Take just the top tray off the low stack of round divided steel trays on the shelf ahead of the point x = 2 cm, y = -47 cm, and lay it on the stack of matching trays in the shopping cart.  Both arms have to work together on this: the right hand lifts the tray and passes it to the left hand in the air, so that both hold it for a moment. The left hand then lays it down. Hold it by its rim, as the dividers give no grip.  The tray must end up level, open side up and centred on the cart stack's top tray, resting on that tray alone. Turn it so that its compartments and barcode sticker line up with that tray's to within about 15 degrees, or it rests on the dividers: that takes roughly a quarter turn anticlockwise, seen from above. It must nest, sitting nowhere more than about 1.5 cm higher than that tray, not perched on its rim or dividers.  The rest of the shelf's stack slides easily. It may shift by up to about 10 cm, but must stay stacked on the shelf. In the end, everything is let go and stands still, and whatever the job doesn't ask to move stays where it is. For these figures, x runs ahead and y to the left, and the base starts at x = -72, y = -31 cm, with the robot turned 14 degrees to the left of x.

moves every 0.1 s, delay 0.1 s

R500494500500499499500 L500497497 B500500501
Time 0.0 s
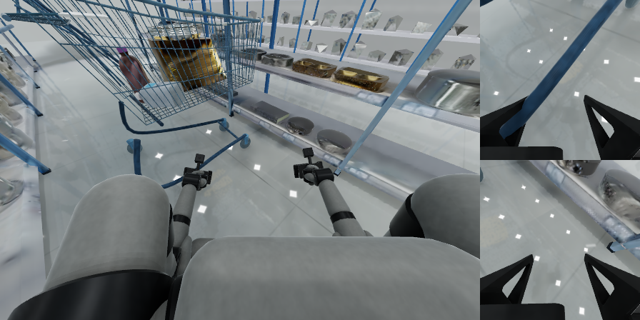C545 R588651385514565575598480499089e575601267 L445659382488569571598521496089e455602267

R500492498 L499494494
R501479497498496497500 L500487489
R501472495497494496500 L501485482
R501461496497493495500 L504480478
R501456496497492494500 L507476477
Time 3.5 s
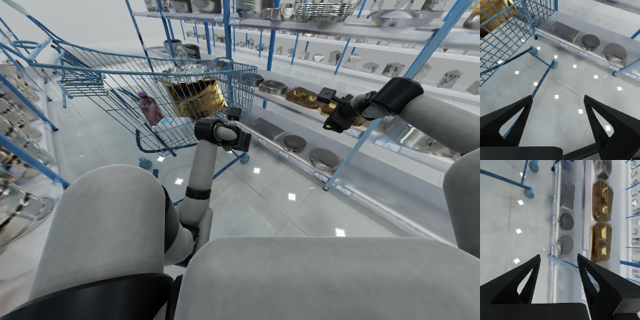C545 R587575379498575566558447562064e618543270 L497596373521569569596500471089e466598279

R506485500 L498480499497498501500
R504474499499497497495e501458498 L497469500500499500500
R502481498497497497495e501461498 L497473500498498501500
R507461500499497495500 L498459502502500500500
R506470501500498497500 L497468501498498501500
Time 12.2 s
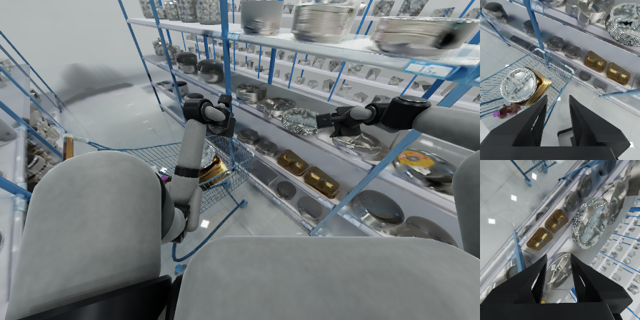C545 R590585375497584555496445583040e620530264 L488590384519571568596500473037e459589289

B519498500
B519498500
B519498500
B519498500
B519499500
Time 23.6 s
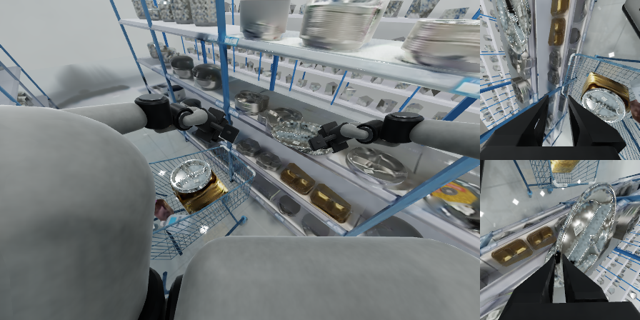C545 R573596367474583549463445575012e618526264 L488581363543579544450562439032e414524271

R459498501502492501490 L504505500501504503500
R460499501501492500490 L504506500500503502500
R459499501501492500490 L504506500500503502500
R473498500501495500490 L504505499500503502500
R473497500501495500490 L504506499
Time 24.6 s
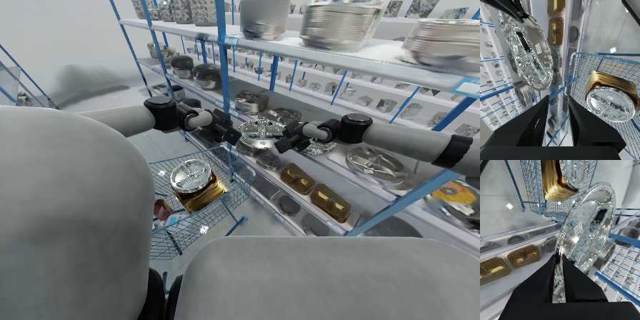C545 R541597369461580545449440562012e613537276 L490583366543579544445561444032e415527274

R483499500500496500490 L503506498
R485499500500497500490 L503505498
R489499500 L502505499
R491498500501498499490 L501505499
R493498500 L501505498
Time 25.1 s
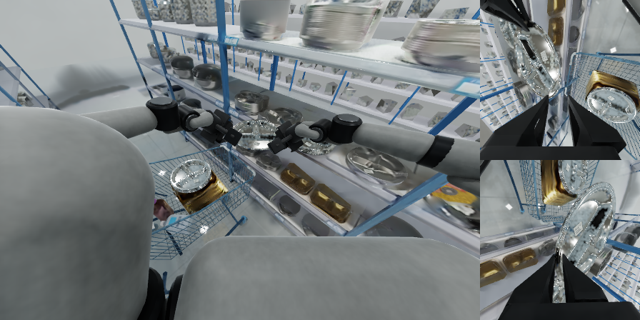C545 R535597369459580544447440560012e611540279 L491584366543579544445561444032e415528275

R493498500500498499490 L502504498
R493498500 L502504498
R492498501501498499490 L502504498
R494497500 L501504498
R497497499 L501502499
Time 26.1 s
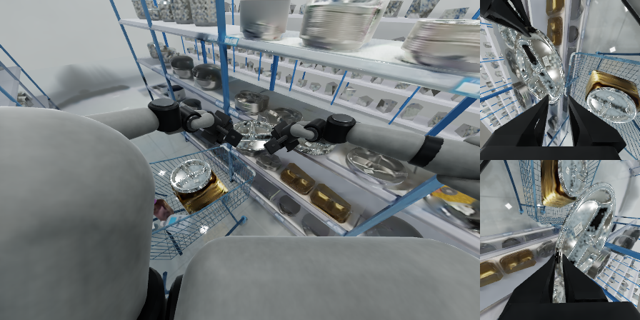C545 R531597370459580543445440558012e610542281 L491585366542579544444561444032e415529275

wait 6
L501505502499501499500
L503511504
L505516507499503499500
L507516507499504499500
L506515507499503499500
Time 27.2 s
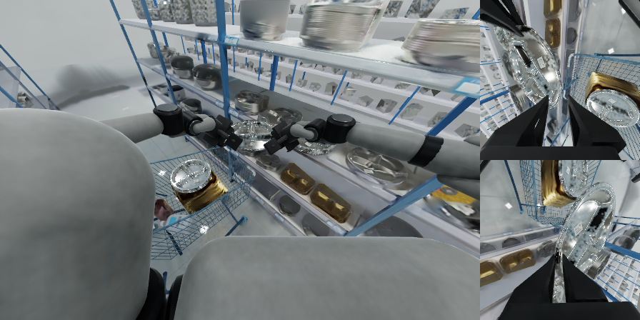C545 R531598370459580543445440558012e610542281 L492592368544580541442560444032e416533278

L505507504
L505503504
L504503505
L504504505
L504503504
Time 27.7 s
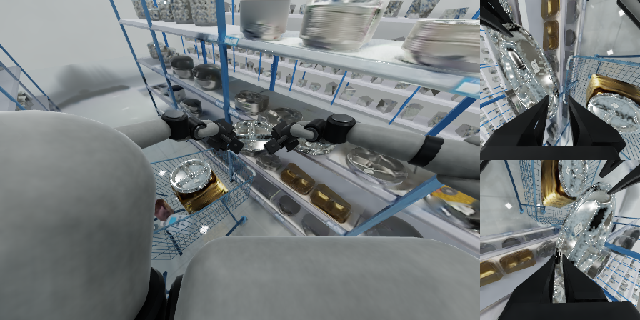C545 R531597370459580543445440558012e610542281 L494597370545581539441559445032e418538281

L504502504
L503502504
L503503504
L503501504
L502498503501501499468
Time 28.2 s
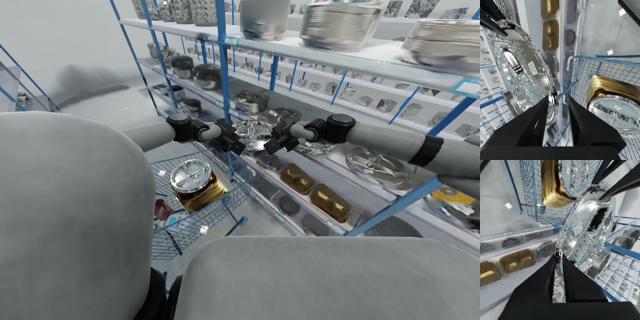C545 R531597370459580543445440558012e610542281 L495600371545581539441559445032e419540282

L500497502501501499468
R501498501 L499498501500500500484
R502498502 L498497502500500500488
R501498502 L498497502501500500488
R501498502 L498497501500500500488
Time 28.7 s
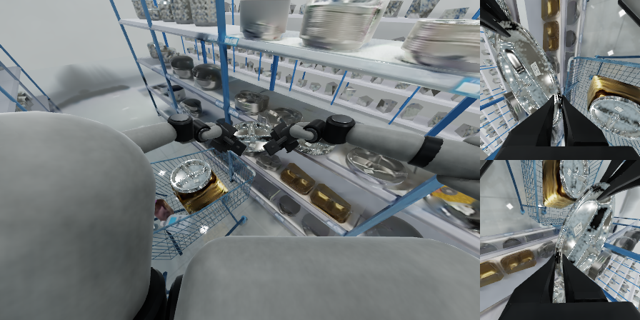C545 R531598369459581542445441558012e610542281 L496600371546580538441560446012e420541283

R501498502 L499498501
R501498501 L500498500
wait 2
R500499501500500500525
R500499500500500500525
R500499500500500500519
L501498500
R500502498 L501498500
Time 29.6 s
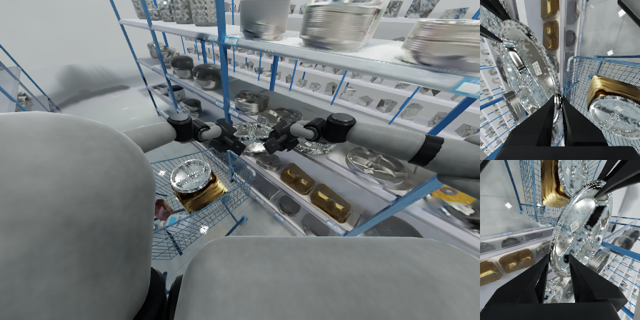C545 R531597370459580543445440558035e610541281 L496601371546581538441559445012e420541283

R499501498 L501498500
L501498501
R502496496499500500505
R505491494500500500505
R510483491
R512478489
R513481494 L494500500500498500490
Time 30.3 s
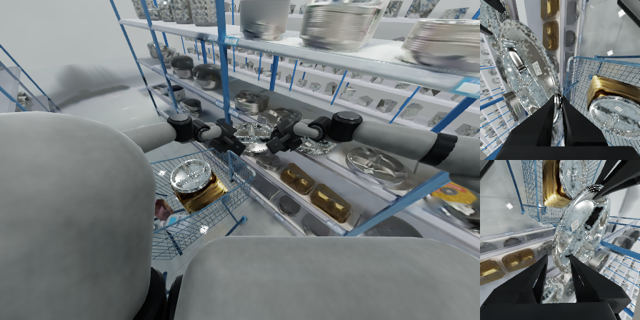C545 R533594367459581543445441558039e611538278 L496601371546581538441559445012e420541283

R512487498500502500500 L488502499500496500490
R518489500500504501500 L475506498500491500490
R526487501500506500500 L469508497500488499490
R523489503501506499500 L477507497500492500490
R522490503501506500500 L477508497499492500490
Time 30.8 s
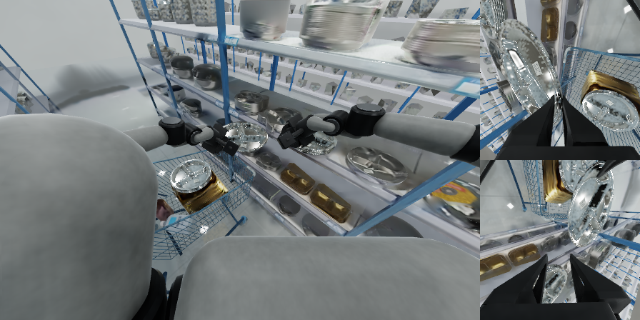C545 R543588366462581545448441562039e615531273 L485603372540581544447559439012e417538279

R525490503500507501500 L473507497500490499490
R534489505501509500500 L465508497500488499490
R522492504501506499500 L477506497500493500490
R518493503500505499500 L480509497499493500490
R519492503500506500500 L476512497500491499490
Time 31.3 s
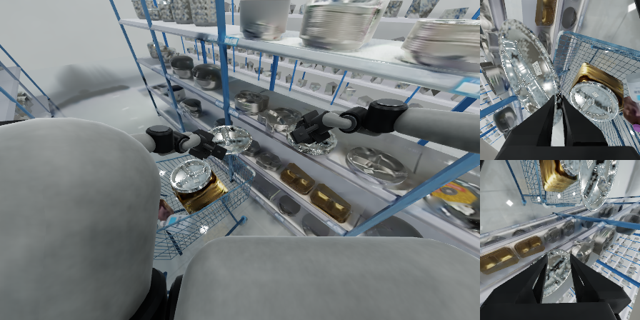C545 R554585367467580549455441567039e617526267 L472607370533581548457558431012e414536274

R526491505501507500500 L467514497500489499490
R522493504501506500500 L466517497499490500490
R514494503500504500500 L468521497499490500490
R512495503500503500500 L469521497500490500490
R509495503 L482513497500494499490
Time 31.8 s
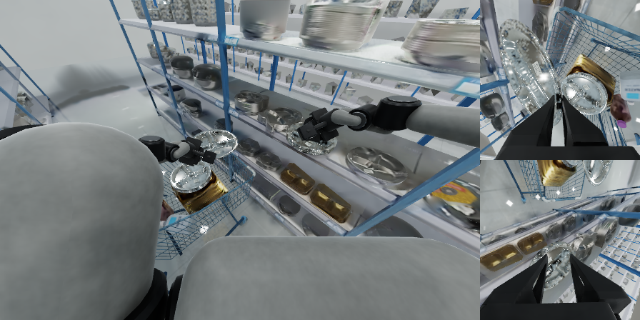C545 R561583368470580551460441570039e617523265 L458615370525581553469558425012e413536271

R506497502 L481514497500495500490
R502497501 L477517499500493500490
R502497501 L470523498500491500490
R502497501 L481515498500494499490
R502497501 L483512499500495499490
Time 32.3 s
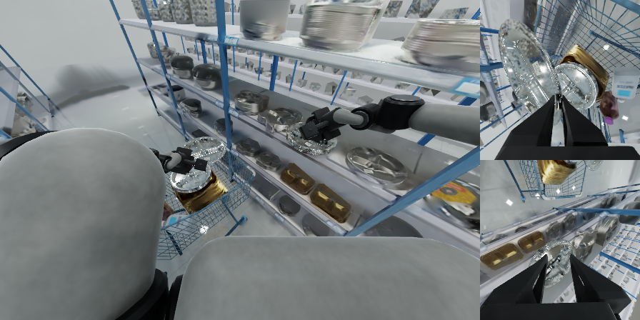C545 R562583368470580551461441570039e617523264 L446626367518583553477556421012e412539270

R502498501 L478513502501494500490
R501498501 L473518501501492500490
R501498501 L485514499501495499490
L490510500501496499490
L490506503501496499490
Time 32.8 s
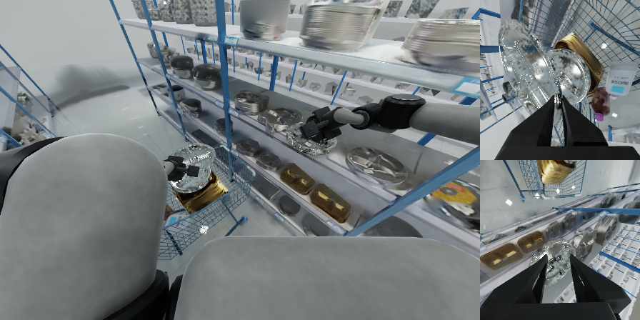C545 R563582368471580552461440570039e617522264 L436634366513583554485556418012e412543269

L488505504501496499490
L490505502501497499490
L494504502501497499490
L498502503
L498501504
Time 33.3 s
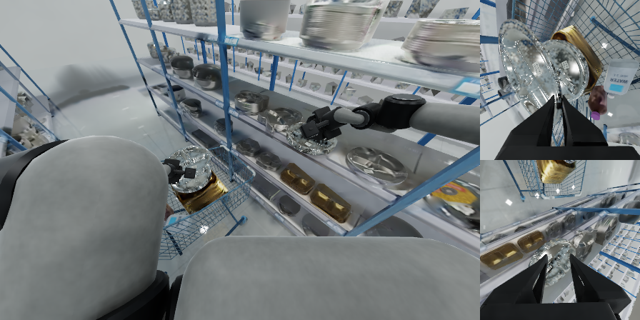C545 R563582368471580552461440570039e617522264 L430638366510583554489555417012e412545269

L495501504502498500490
L495501503
L496501502502498499490
L497499503
L498498503
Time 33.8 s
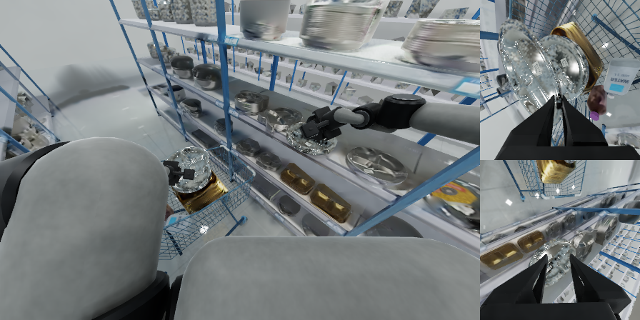C545 R563582368471580552461440570039e617522264 L428640366509583555491556417012e412546269

L500497504
L501496504
L502497504
L501497503
L501497502
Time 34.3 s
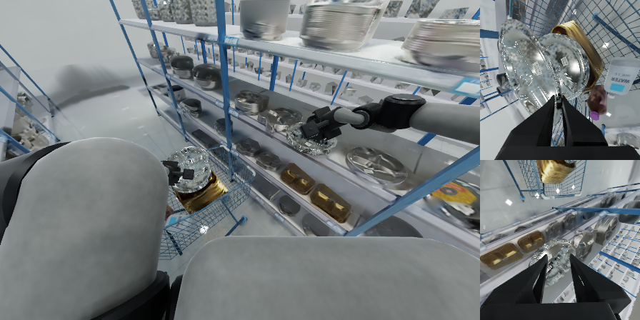C545 R563582368471580552461440570039e617522264 L428640366509583556492556418012e413547270

L500498501
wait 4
L500506500
L500512499
L501524499502499499490
L502533498502499499490
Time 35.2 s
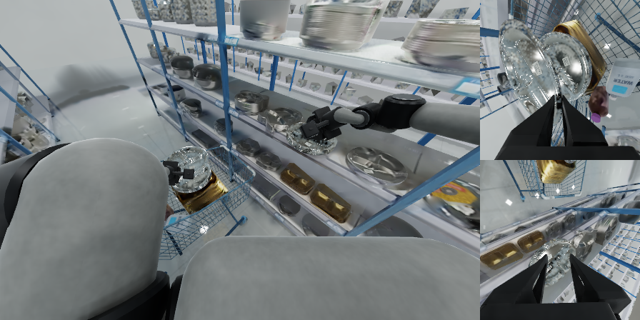C545 R563582368471580552461440570039e617522264 L427642367509581558493558419012e413549270

L503528496501499499490
L504522498
L501518501502500500490
L501516502
L502515499501500499490
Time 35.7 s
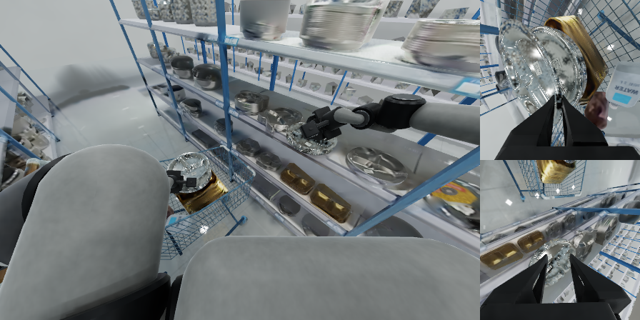C545 R563582368471580552461440570039e617522264 L427655367509580560496560420012e416559271

L502509499
L501507499
L501505501
L501506501
L502507500
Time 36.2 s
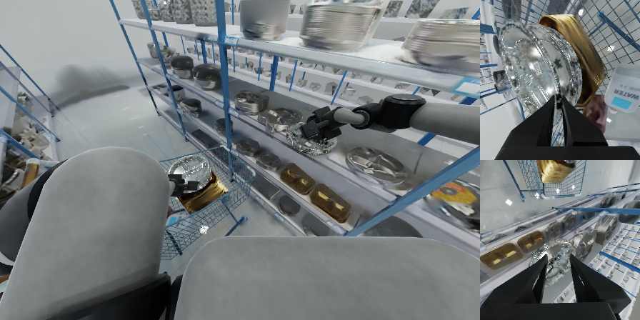C545 R563582368471580552461440570039e617522264 L427660366509579560498561421012e418563272

L501506500
L502505500
L501504500
L501502500
hold
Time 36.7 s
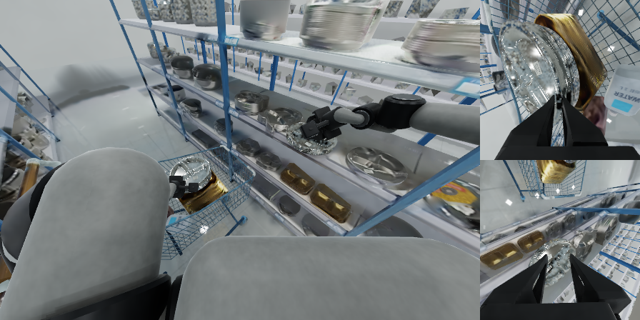C545 R563582368471580552461440570039e617522264 L428663366509579560498561421012e420566272

hold
hold
hold
L500498500500501500514
L500497501500500500509
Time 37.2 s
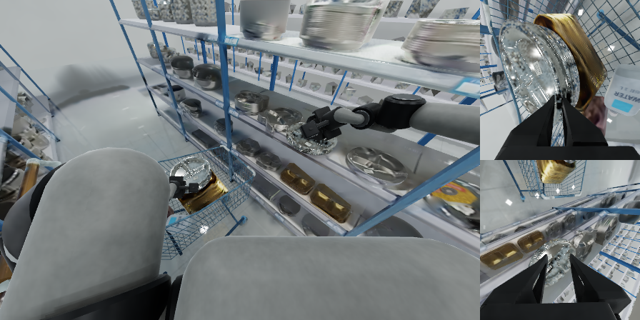C545 R563582368471580552461440570039e617522264 L428664366510579560497561421012e420566273

L499496501500500501515
L499497498499500501508
L499493496499500500511
L497487495499500500507
L496477490499500500506
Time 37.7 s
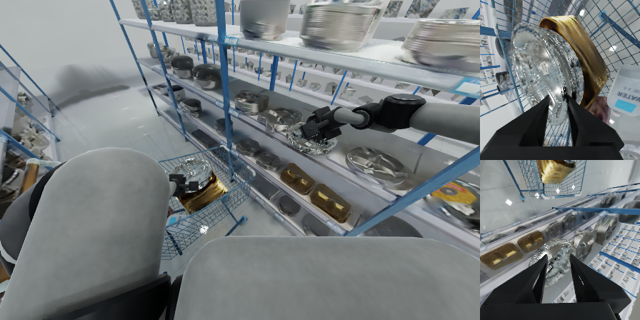C545 R563582368471580552461440570039e617522264 L428660367510578562496562422031e419563272

L496468487
L493460486
L491456487
L491468489
L492480491
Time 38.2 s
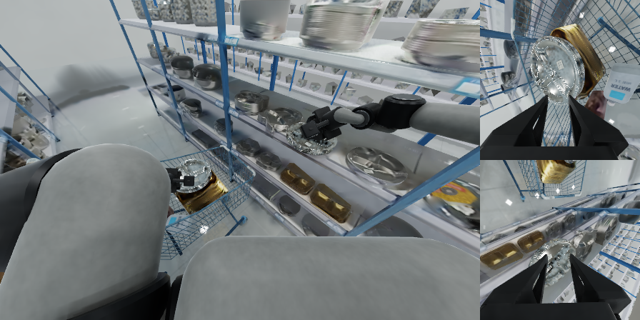C545 R563582368471580552461440570039e617522264 L428643362511578562496562422035e412549267

L496493493
L499500493
L499502495
L499502495
L499502496
L499502495
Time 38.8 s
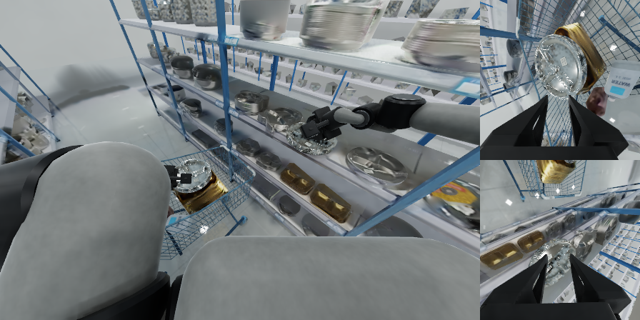C545 R563582368471580552461440570039e617522264 L427639361510578562496562422035e411544266

L499501497
hold
hold
hold
hold
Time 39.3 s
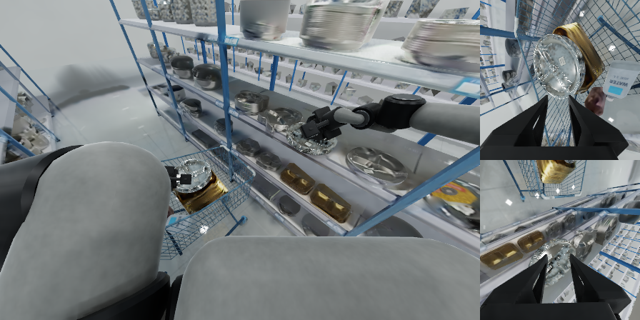C545 R563582368471580552461440570039e617522264 L427640361510578561496562422035e411544266

hold
hold
hold
hold
hold
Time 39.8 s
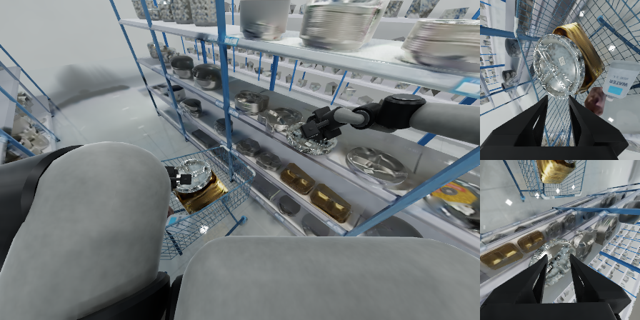C545 R563582368471580552461440570039e617522264 L427640361510578561496562422035e411544266

hold
hold
hold
hold
hold
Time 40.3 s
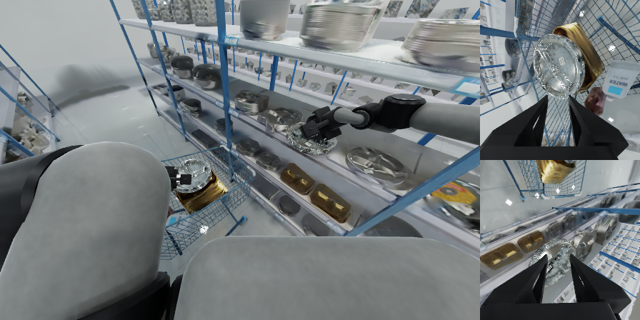C545 R563582368471580552461440570039e617522264 L427640361510578561496562421035e411544266

done
